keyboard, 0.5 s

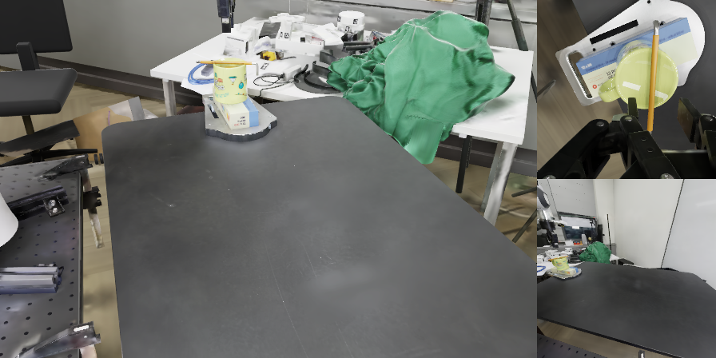R -99 335 1252, 0 100 -1, -7 -1 -100, 41. Camera 585, 0 53 85, 100 0 0

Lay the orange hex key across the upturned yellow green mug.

> x1
